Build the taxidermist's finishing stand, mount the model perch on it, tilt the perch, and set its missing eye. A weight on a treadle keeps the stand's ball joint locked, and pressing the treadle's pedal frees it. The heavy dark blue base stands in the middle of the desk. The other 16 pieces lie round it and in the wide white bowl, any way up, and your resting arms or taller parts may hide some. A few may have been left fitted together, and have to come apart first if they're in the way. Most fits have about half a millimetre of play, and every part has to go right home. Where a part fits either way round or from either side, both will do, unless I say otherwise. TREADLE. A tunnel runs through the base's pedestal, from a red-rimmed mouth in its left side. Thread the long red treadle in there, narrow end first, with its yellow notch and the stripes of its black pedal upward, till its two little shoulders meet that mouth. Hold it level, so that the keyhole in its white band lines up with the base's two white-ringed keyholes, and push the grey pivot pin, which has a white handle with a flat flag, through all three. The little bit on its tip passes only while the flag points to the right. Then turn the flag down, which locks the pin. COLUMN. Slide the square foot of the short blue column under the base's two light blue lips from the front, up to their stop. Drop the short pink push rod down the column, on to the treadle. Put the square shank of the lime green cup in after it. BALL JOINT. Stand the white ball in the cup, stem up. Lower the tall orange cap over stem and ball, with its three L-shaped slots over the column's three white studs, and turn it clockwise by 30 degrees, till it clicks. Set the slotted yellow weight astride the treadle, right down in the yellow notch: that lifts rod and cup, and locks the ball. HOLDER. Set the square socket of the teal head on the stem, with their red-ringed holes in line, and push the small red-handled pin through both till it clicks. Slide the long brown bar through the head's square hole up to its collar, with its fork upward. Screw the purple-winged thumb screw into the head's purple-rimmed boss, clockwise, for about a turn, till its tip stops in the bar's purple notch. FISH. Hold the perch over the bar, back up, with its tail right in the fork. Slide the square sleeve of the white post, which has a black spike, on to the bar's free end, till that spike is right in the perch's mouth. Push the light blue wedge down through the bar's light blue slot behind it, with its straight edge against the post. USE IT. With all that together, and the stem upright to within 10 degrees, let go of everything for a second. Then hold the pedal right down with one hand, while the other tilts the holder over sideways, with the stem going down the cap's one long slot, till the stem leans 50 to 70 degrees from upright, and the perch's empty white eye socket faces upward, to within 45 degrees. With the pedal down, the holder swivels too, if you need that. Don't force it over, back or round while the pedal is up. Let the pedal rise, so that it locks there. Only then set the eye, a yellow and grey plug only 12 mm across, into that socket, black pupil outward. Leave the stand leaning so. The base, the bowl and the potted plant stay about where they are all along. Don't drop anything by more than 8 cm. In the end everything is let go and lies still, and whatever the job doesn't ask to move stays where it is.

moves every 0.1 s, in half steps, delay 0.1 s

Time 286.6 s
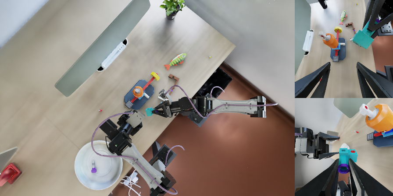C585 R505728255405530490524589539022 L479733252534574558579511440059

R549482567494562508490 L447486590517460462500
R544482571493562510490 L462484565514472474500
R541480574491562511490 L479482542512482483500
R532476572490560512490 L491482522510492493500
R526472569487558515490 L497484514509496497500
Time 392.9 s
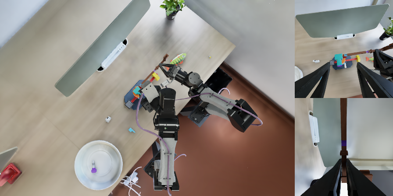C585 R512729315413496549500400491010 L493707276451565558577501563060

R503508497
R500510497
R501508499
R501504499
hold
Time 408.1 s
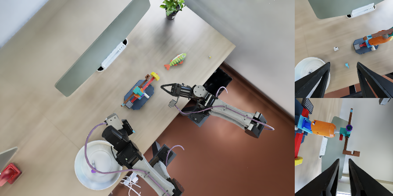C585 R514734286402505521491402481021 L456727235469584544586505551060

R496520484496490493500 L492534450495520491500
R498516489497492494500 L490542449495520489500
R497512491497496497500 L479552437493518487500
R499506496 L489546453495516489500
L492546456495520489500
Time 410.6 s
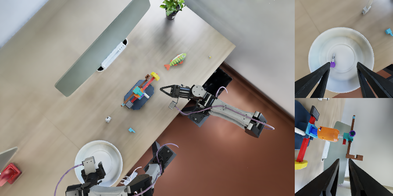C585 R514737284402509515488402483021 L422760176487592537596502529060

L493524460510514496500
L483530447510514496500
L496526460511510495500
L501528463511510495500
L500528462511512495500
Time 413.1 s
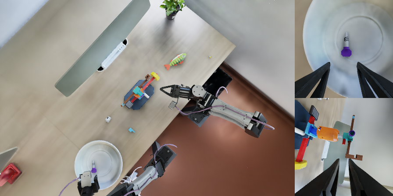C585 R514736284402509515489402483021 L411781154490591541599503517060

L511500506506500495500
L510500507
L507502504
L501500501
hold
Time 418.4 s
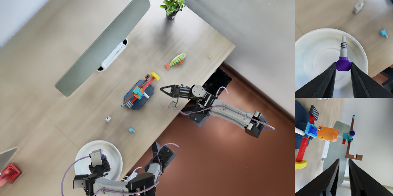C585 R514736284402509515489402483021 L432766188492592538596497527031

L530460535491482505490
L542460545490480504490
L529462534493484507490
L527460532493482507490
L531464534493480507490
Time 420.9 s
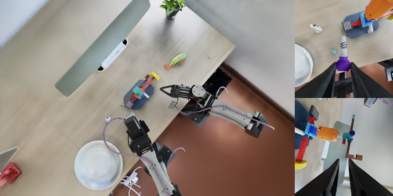C585 R514736284402509515489402483021 L481747233484595526584500555031

L535444552512474519490
L539444557515472519490
L535448555516470518490
L523452545516470518490
L523450545516470518490
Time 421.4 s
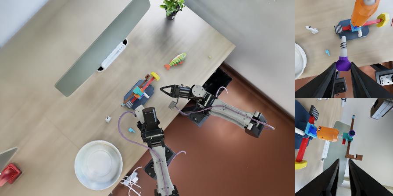C585 R514736284402509515489402483021 L493743243478594527580502560031

L525450548518470519490
L513454537516476518490
L510456534518476516490
L506456530516476518490
L503456530516480518490
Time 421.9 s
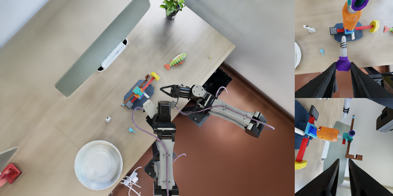C585 R514736284402509515489402483021 L502740250472592527574503568031

L505460531516484515490
L495462530516484515490
L493460531516486515490
L492460527515488513490
L481462523514490512490
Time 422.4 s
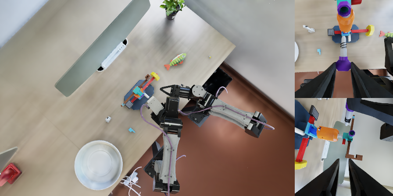C585 R514736284402509515489402483021 L507738255468590528570502572031

L472464520512492513490
L467466520512492513490
L467468523512494513490
L462466524511494512490
L464466523512494513490
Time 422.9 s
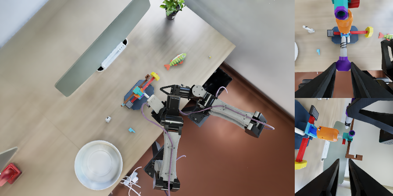C585 R514736284402509515489402483021 L507738257467590528568503573031

L470464520514496512490
L477466516512498513490
L477466516514498512490
L477466516514498512490
L477466516514496512490
L478468512512496510490
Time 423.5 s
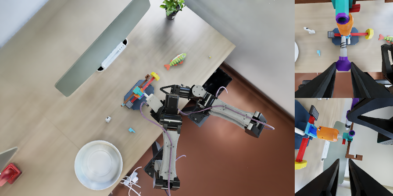C585 R514736284402509515489402483021 L505737258465589529568503573031

L484474509510498507490
L490484504504498504490
L496490498
L499494499
L502500496
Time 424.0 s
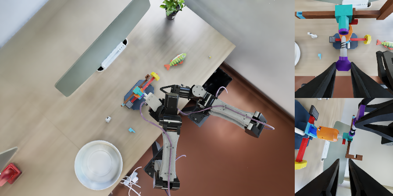C585 R514736284402509515489402483021 L503734260461586532567502574031

L502502496
L502502496
L502502496
L502500496
L502500496
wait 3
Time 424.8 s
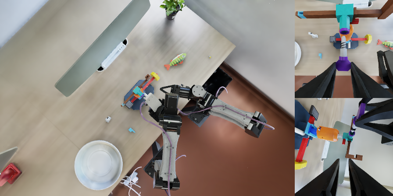C585 R514736284402509515489402483020 L503734259461587531567503574031

hold
L496498507504500499490
L491498511506500497490
L493498512506500497490
L494500517507502499490
L497500520507504499490
L495500521506504497490
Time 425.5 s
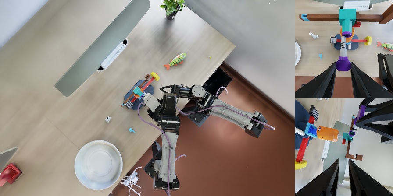C585 R514736284402509515489402483020 L501733260460586533565501576031

L495502518506502497490
L494502520
L495502521
L494502522
L495502521
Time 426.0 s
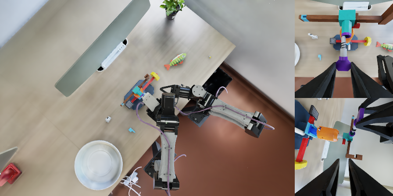C585 R514736284402509515489402483020 L500733261462586533566500575031

L495500521
L497500520
L497502520
L497502520
L497502520
L497502520
L498502518
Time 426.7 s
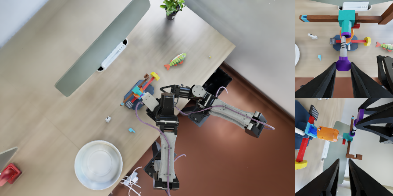C585 R514736284402509515489402483020 L500733261462586534566499575031

L497504508
L499504501
L500504497
L502504496
L502504496
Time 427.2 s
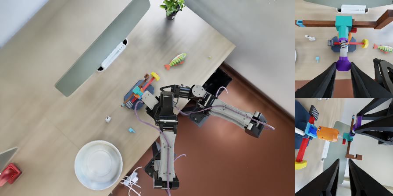C585 R514736284402509515489402483020 L499733264462585536566497575031

L502504496
L502502496
L502502496
L502502496
L502502496
L499502496
L499502496
L499502496
L502502496
hold
L504504499
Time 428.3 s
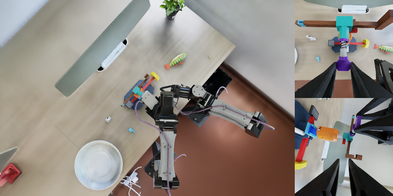C585 R514736284402509515489402483020 L499733263462585536566498575031

L506508503497502500490
L506508503
L506506503
L506502503
L504500502
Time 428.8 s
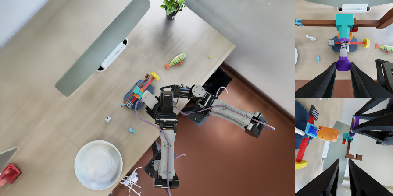C585 R514736284402509515489402483020 L499734263462586535566499575031

L504500502
L504500502
L504500502
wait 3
L501498501
L500494500
L500494500
L500496500
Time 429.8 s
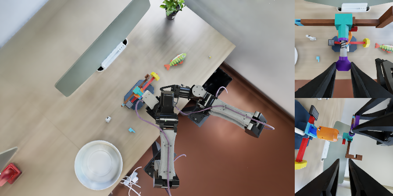C585 R514736284402509515489402483020 L499734264462586535566499575031

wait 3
L497498503
L494498505503500500490
L490500507
L488502508
L491502508
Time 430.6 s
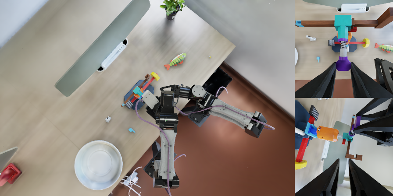C585 R514736284402509515489402483020 L499733264462586535567500574031

L491502508
L493502507
L493502507
L493502507
L494502505
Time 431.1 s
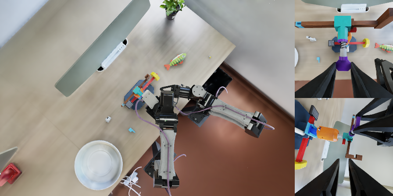C585 R514736284402509515489402483020 L499733264461585535567500574031

L497502506
L497502506
L496502504
L497504503
L499504501
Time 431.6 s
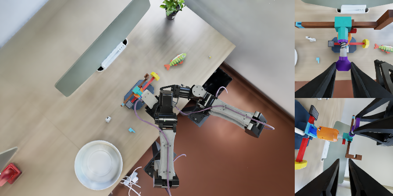C585 R514736284402509515489402483020 L498733265462585536567499574031

hold
hold
hold
hold
L503502497
L509500495497502500490
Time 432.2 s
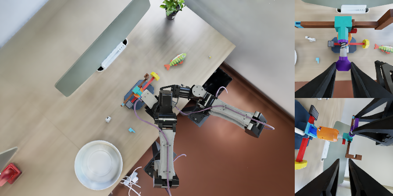C585 R514736284402509515489402483020 L498734265462585536567498575031

L506500495
L507500496
L507500496
L506500495
L506500495
L507500496
L507500496
L506500495
L503500494
L503500494
L502500496
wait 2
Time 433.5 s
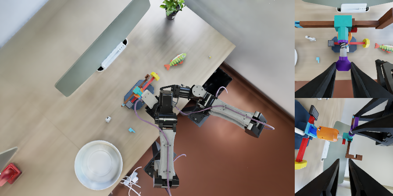C585 R514736284402509515489402483020 L499734264462586535567499574031

hold
L496496501503498500490
L493496504
L493496504
L496496504
L496496504
L496496504
L496496504
L496496504
L496496504
L497496503
L497496503
L498496504
L498496504
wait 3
L497498503500500497490
L496496504499502496490
L493498507
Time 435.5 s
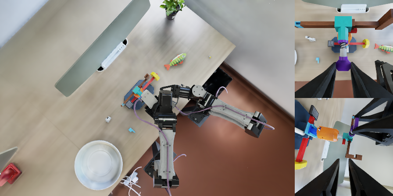C585 R514736284402509516489402483020 L497733265462585536566498575031

L497502508
L496502507
L494502508
L493502510
L493502510
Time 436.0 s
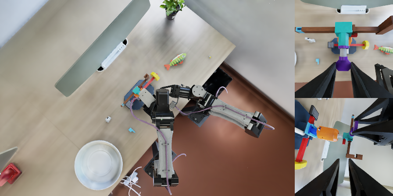C585 R514736284402509516489402483020 L496733266463586536567498574031

L496502507
L500502503
hold
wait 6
L501502501500500500526
L501502501500500500526
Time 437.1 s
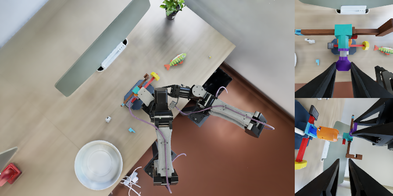C585 R514736284402509516489402483020 L495733267464586536567498574033

L501502501500500500523
hold
L502500496
L502500496
L502500496
L502500496
L502500496
L502500496
L502500496
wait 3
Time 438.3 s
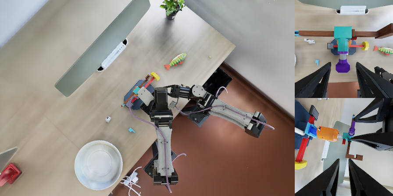C585 R514736284402509516489402483020 L495733268464586536567498574056

L506478489
L511456482
L485444473506498503500
L459446465511496506500
L448460459511494506500
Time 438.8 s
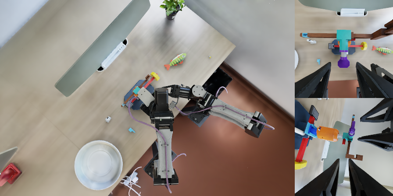C585 R514736284402509516489402483020 L494728266464585537567496574056

R490498495500506500500 L429472457511494509485
R480496494499512501500 L423486462512496510485
R473494492497518503500 L422498469514496512491
R476486495496528507500 L423498473516498515494
R479476498497536511500 L426494476521500516495
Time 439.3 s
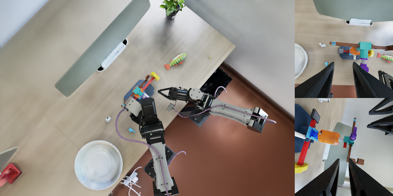C585 R511738280402511517486402484020 L479723256456581539561495579040

R482466498495540515500 L426490476522500518500
R487462501494544517506 L424496478520500522500
R494458503492548518506 L424500480520500525500
R500460500492548521500 L427506483520502525500
R503462500491548520512 L425516490518502525500
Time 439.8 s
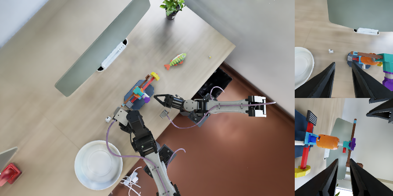C585 R506738273406510531485402487025 L464726247445572541556496582036

R507466499489548521512 L428524499519502526500
R507464499488548522507 L431528505518502525500
R506468495488546522507 L437538509518502525500
R504474493488546519506 L442538514518502525500
R503476489488544519500 L446540515518502525500
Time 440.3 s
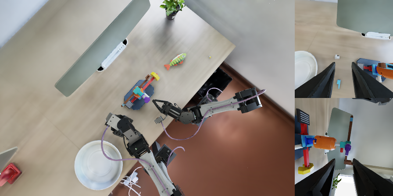C585 R504736267414505550488401491041 L451737242436565541553499585036

R497480491488538519500 L453546517515504522500
R490484493489530518500 L457554518515504519500
R486488494490526515500 L463562519514504517500
R493488496493518512500 L470566512514504515500
R499488499494510511500 L474562508514502515500
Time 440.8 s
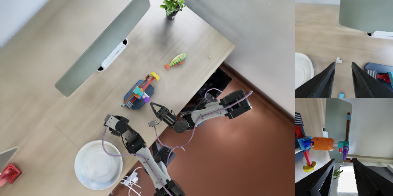C585 R501735264424502565493400495043 L445752241431560541552501585036

R504492502494506508500 L480558505514502515500
R503496500497504506500 L487558498515502516500
L492554491515502516500
L493546487514502515500
L493526496514504515500
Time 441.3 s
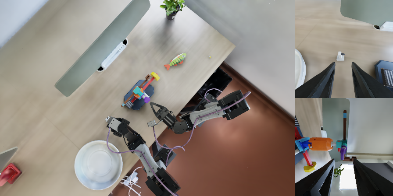C585 R501733264426500567497400497043 L444772236429558540551503586036

L489514502514504515500
L487510504514504515500
L489514502511504512500
L492512500510504510500
L493508501508504509500
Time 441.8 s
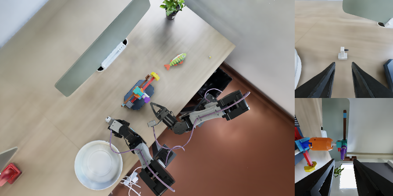C585 R501733264426500568497400497043 L442777235427555540550503587036

L496504501508504509500
L497508500507504507500
L499510499507504507500
L497512497507504504500
L499504499507504504500
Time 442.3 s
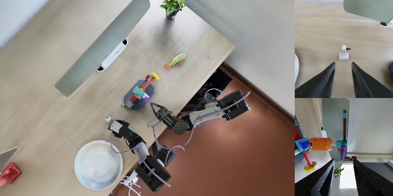C585 R501733264426500568497400497043 L441780235425553541550503587036

L501498501507504504500
L503494503505504506500
L504498502504504504500
L506500500503504503500
L506502500504504502500
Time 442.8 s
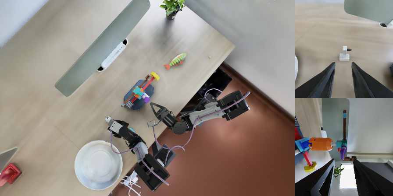C585 R501733264426500568497400497043 L440780234425551542549502587036

L504502502
hold
hold
hold
hold
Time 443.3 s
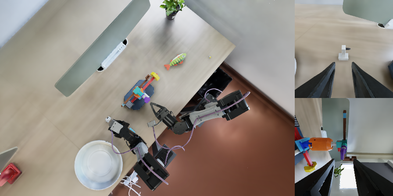C585 R501733264426500568497400497043 L441780235425550544551501586036

hold
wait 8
R491498508 L487512507
R484496515 L475520515497502500500
R481496521 L468520522
R482498519 L465498530503504506500
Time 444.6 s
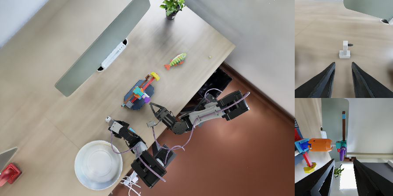C585 R500733264426500567498400497043 L440785234427554541550503586036

R485502516 L465482533508502509500
R487504512 L468482530508502509500
R487506512 L471486527507502507500
R491506511 L478486520507502507500
R491504511 L478486520507502507500
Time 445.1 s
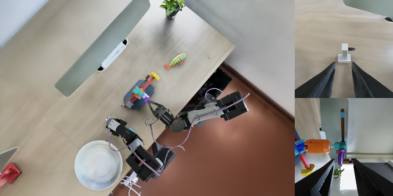C585 R498732266426500568498400498043 L436787237427554542551503586036

R490504512 L475486520507502507500
R488504514 L472488523505502506500
R488504514 L472486523505502506500
R493504510 L479484522505502506500
R496502507 L484484518505502506500
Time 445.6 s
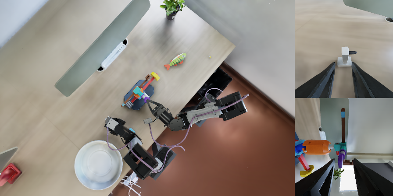C585 R496732268426500567498400498043 L434788238426553542551502586036

R497504506 L488486514505500506500
R498504507 L488486514505500506500
R498504507 L488484514505500506500
R498504507 L488484514504500504500
R498504504 L490486512504500504500
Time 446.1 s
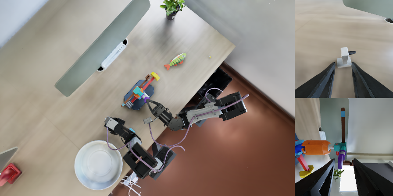C585 R496732268426500567498400497043 L433788239426552543551502586036

L493490510
L498496504
hold
hold
R500500500501500499460 L501500501500502500464
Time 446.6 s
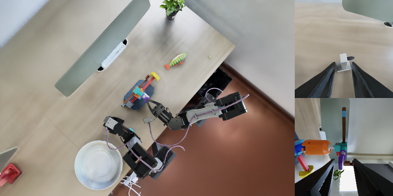C585 R496733268426501567497400497043 L432786240425550544551502586036

R500500500501500499460 L501500501500500500464
R500500500501500499478 L501500501500500500486
R500498500501500499493 L500500500500500500491
R501498501500500500493 L499500499500500500491
R500498500500500500493 L500500500500500500491
